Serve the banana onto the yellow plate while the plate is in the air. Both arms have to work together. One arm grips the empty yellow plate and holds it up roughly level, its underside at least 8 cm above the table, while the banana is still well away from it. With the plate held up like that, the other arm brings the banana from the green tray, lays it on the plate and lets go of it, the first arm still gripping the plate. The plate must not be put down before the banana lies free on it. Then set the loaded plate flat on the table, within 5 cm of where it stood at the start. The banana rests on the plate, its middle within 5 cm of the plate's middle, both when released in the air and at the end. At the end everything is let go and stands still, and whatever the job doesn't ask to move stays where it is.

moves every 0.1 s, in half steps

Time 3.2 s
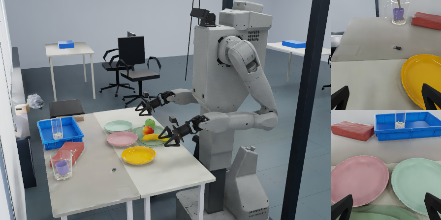C520 R454686749413537468466502594089e605674800 L493684637412535469467500595089e641674694

R504502495504492499500 L496508501508500495495
R506500496508484501500 L490516505514502490494
R510500491514472503500 L481522506523502485486
R514502490518466502500 L474528508528502482490
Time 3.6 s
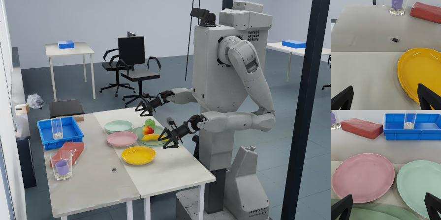C520 R454686747416537461457499590090e603674805 L492687637414544474468494594079e638676694

R517504489521464501500 L473530505530500481485
R517506489521462501500 L472530507530500481491e444522480
R515504488520462503494 L472528507530500481485e444520471
R514502490522462504494 L473530503527502478490
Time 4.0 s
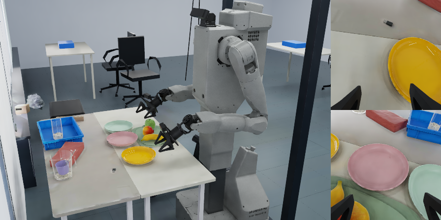C520 R459688743430544444433487573085e593670824 L487695640423562488465475590056e626680691

R515502488520462503495 L472528501527502478484
R512500485520462503500 L472526501528502480491
R509500488519464505500 L473538499527504478487e499490298
R511500487519464505500 L472550496529504474493e482488315
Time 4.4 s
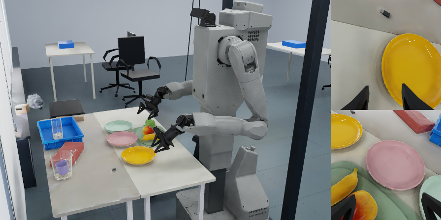C520 R463689740443550434419480555082e583666837 L483697641427568497463465586040e623682677

R510500489520462503500 L463566497521504478500e472486343
R511500487520462503500 L453564494512504485500e464486370
R506498489519462505494 L467544486503502491500e476484402
R506498489519464505494 L490518480
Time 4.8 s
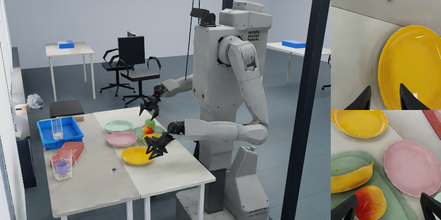C520 R468691736464559428407474526077e567661849 L475708641434575506461459583035e618679654

R508500490519464505495 L502496484
R506496489519462505500 L504502499e511482451
R506496489518462504500 L504504506e512478436
R502496490517464506500 L506504496
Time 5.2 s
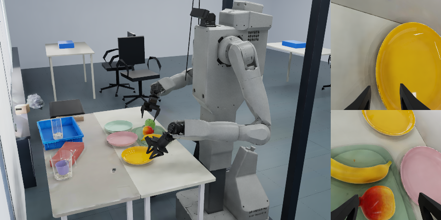C520 R472692732482567428404472497074e552656854 L476709642435576507462459583035e619677648

R502496490519464507500 L503498480494498500500
R505498487519464505500 Le505478444
R500492487517464506494 L500506519e507472434
R496492488517464506494 L506504502
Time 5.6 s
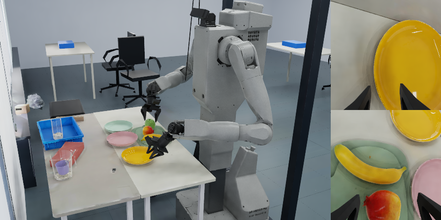C520 R476693729500576435409473469069e538653854 L476709643435576507462459583035e620675641

R500494489517464506495 L501496473494496500500
R500494487517464506500 Le500478453
R498492487517464506500 L502506518e502474448
R497492484518466504500 L506506502
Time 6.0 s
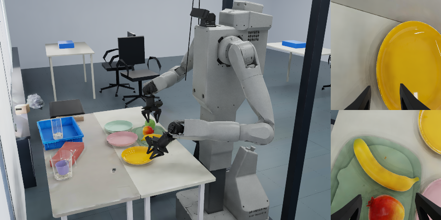C520 R480695727515583447421478443066e526652850 L476709642435576506462460583035e620672635

R497492484515466505500 L499496480
R498494482515464505500
R502496482516464504494 L502504511e500480464
R499496480516466504494 L502504507e499478461
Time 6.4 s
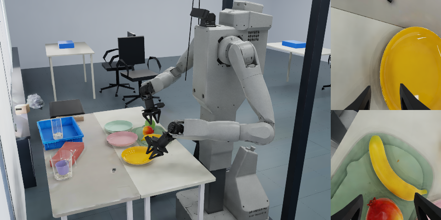C520 R482696725526589463438486423062e516652842 L476709642435576506461460583035e620671632

R499496478513464505495 L503500492
R504500478514464503500 L497494486
R506508479512470502500e449494460 L499500504
R503512480509478503500e453488470 L502504511
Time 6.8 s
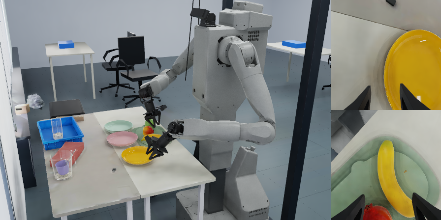C520 R486699721533592479458494410059e508654834 L476708640434575505461461584035e619669629

R494508487507484505500 L502504507e499488478
R489502490505488504500 Le500486477
R496504492505490504500e471484487 L500498494
R503506491504490501500e467480490 L498496493
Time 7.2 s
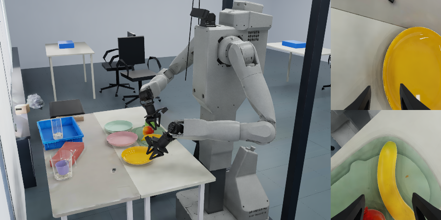C520 R487701720533593485465497406059e503652831 L476708641435576505461461583035e619668627

R493504495503490503500
R482502498505492504500 L501502504
R491506495505490504500
R500504494502494501500e477484492 Le500492487
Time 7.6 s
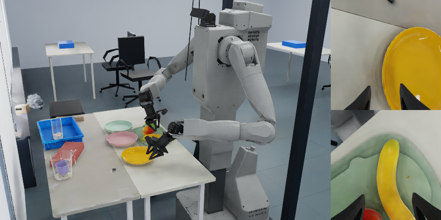C520 R487704719533594490472500404059e499651828 L476708641435575505461461583035e619667626

R502498494e481484500 Le500492487
R487490500 L501498496
R479490505
R487496506
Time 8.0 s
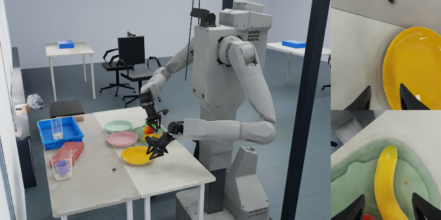C520 R488704718534593490473499404059e498649828 L476708641435576505461461584035e619667625

R492498504
R495498502
R497498503
hold
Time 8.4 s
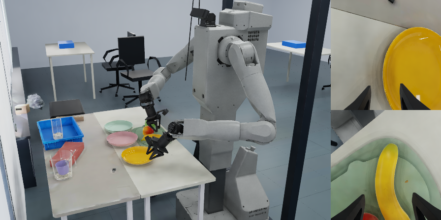C520 R487704718534594490473500404059e498649828 L476708641435576505461461583035e619667625

hold
hold
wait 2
R510522502502502501500 L486516497
R520544503 L474530495502500501500
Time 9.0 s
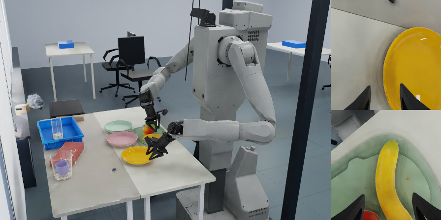C520 R487704719533594490472500404059e498649828 L476709641435576505461461583035e619667625

R523552500 L467536497502500501494
R531558503501502498500e508506503 L468530501501500503494
R527550497e503502499 L469526508501500503492
R517540493 L472526507502500501495
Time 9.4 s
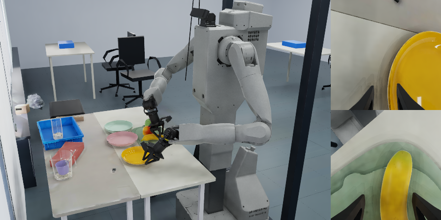C520 R492716720533594491471501404059e500650829 L470716640435575505461461583026e614668626

R503520492498500499460 L481514506502500501472
R502510494498500499460 L490504505500500500475
R506502494498500499460 L497500503500500500489
R506500494498500499470 L497500503
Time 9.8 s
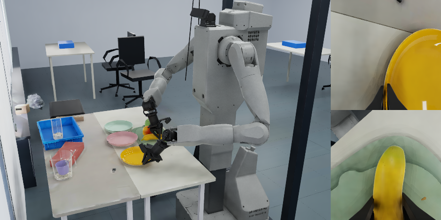C520 R491717720532594491470501405031e500651829 L468718639435576504460461583005e612669627

R506500496498500499470 L496498505
R506502496498498499470 L497498508
R504502495 L496468505
R503500497 L497438503
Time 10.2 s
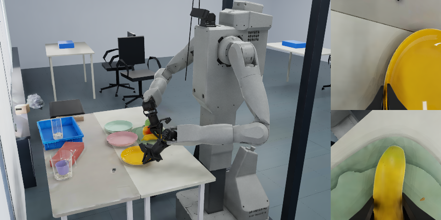C520 R491717720532594491470501404031e500651829 L469718640435576505460461583004e612669627

R503500497 L497446501
L495444496
L500442489
Re489490500 L497432484
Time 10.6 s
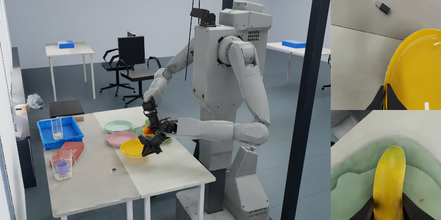C520 R491717719532594490471500404031e500651829 L468705640435576506461460583004e611669626

Re487490500 L492426482
L492428480e487474459
R496470501 L497456486e492472457
R499444504 L497480486
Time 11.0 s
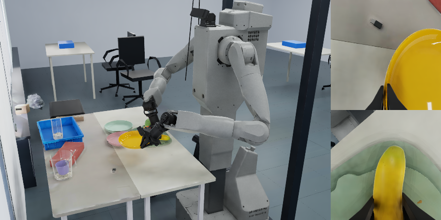C520 R492717719532594491471500404031e499650828 L467693638435575507461459583004e609666621

R499426504 L500496489
R491420501
R493432502 L502504501e502484477
R497436503e468462507 Le501480473
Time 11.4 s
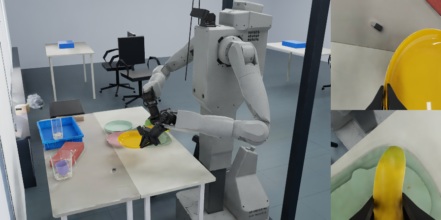C520 R492701718533594490471500404031e495646830 L467694639435575507461459583004e609664619

R499442504e466460507 L506502496
R490444503 L495490485
R489456502 L497496497
R497474503 L502504505
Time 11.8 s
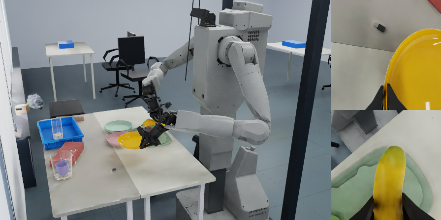C520 R491692718532594490471500404031e491640831 L466693636434575505461460583004e609663617

R501480503e477470504 L502504505e500484481
R501480504e473464505 Le499484478
R490474503 L499496496
R487474500 L498496495
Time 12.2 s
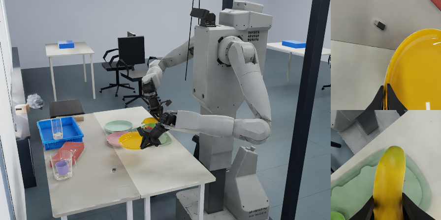C520 R492689719532594491472500404031e488637831 L467694637435576505461460583004e609661614

R497482501 L501500504
R501484503e482474502 L502502507
R499484504e478468503
R490484503
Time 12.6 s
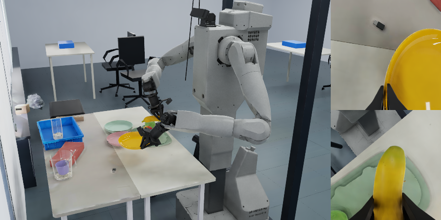C520 R493686719533594491472501404031e486633832 L467694637435576505461460583004e609661614

R491490501 Le500490489
Le500492489
hold
hold
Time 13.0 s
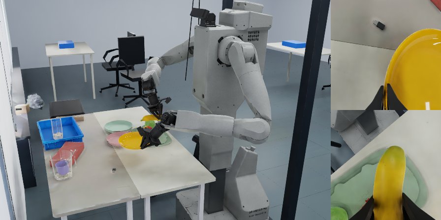C520 R491685719532594490471500404031e485632831 L467694637435576505461461583004e608660613

hold
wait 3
R487500476501496498490
R477500453501490498490
R470496430500484500490
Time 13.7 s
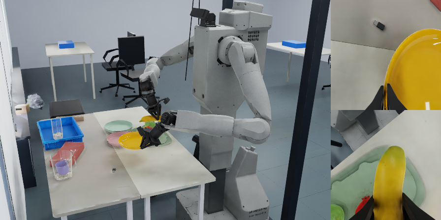C520 R488685715533594492474501403031e482632827 L467694637435576505461460583004e608660613

R472494420497482501490e453494413
R471496421499482502490e450484414
R463492421499484502490
R459488419497484501490
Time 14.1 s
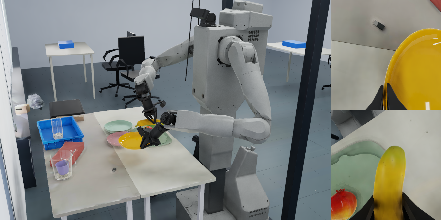C520 R482685701533594496485501401031e475631811 L467694637435576505461460583004e608660613

R467492422498484499490
R472496424500484500490e463472414
R470496423500484500490e461462414
R463490421499482502490e464460411
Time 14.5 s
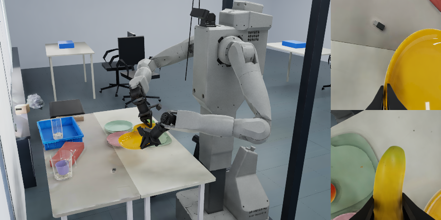C520 R478686691535594500494502400031e470628798 L467694637435576505461460583004e608660613

R459486415497484503490
R466490418497484501490
R472496424500482500490e484470409
R473504427500482500490e485464407
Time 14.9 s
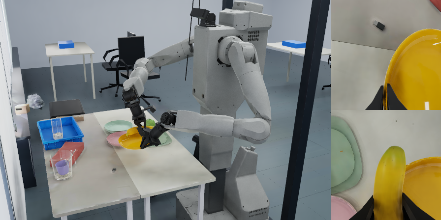C520 R470685676535594502505501400031e466624782 L467694637435576505461460583004e608660613

R468500423499482502490
R473490435497488501490
R493512461500494500490
R504538484e503496475
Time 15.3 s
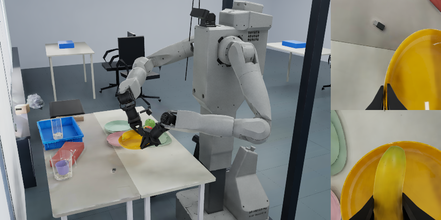C520 R465686664533594504513500401031e465620768 L467694637435576505461460583004e608660613

R504546495e503500486
R499538502
R500512494498498499524
R503502492497498501524
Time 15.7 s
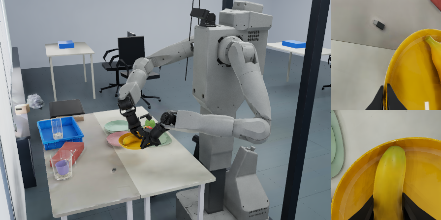C520 R465693666534594505513501401041e465621768 L467694637435576505461460583004e608660613

R505500493499498502522
R504500495500498500505
R504502495
R506502496
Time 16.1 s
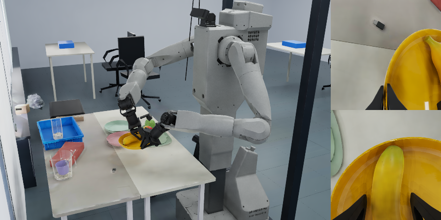C520 R465693665534594505513501401054e465621767 L467694637435576505461460583004e608660613

R503500497
R492478499
R482456498
R467440509500500500505
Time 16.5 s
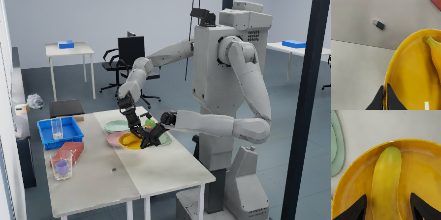C520 R464689665535594506514501401055e465619767 L467694637435576505461460583004e608660613

R453432517499502502505
R441434540499502502508
R434440559501502503506e475444551
R444452556502502501506e477444547
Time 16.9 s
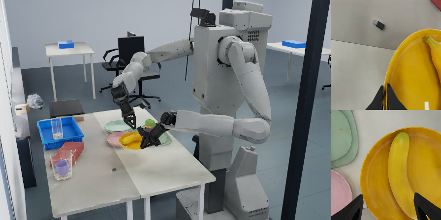C520 R455676671535594505513501401064e461612772 L467694637435576505461460583004e608660613

R450456544
R474474520
R492494510
R503504503
